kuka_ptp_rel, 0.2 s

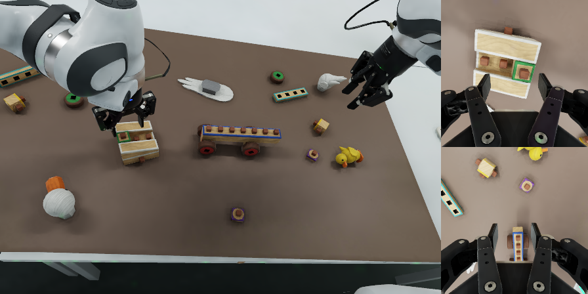R joints -6 -14 0 -124 12 109 81, 481 -403 231, -1 18 -98, -100 0 1, 47. L joints -9 0 -28 -129 2 127 114, 433 138 91, -3 4 -100, -52 85 5, 68. Camera 8 11 714, 52 -15 -84, -2 -99 16

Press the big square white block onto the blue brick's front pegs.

L: PTP_REL {A1 0.29, A2 -0.22, A3 -0.12, A4 -1.29, A5 -0.51, A6 1.58, A7 2.86}
L: GRIP(67.8)
